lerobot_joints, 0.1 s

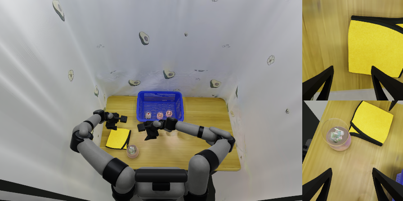R joints -49 38 -67 -121 16 37 -47, 327 83 156, -16 57 -80, 96 28 1, 68. L joints -78 48 -103 -71 24 -5 -48, 422 289 88, -2 -20 -98, -100 8 1, 62. Camera -114 26 1293, 52 1 -85, 1 -100 -1
{"right_j1.pos": -49.0, "right_j2.pos": 38.4, "right_j3.pos": -67.4, "right_j4.pos": -121.0, "right_j5.pos": 15.6, "right_j6.pos": 37.3, "right_j7.pos": -47.1, "right_grip.pos": 75, "left_j1.pos": -77.6, "left_j2.pos": 48.5, "left_j3.pos": -102.5, "left_j4.pos": -70.6, "left_j5.pos": 23.9, "left_j6.pos": -4.8, "left_j7.pos": -48.1, "left_grip.pos": 69}

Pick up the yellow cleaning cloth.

{"right_j1.pos": -44.9, "right_j2.pos": 36.2, "right_j3.pos": -69.9, "right_j4.pos": -125.6, "right_j5.pos": 14.1, "right_j6.pos": 40.0, "right_j7.pos": -43.6, "right_grip.pos": 75, "left_j1.pos": -77.6, "left_j2.pos": 48.5, "left_j3.pos": -102.5, "left_j4.pos": -70.7, "left_j5.pos": 23.9, "left_j6.pos": -4.9, "left_j7.pos": -48.1, "left_grip.pos": 69}
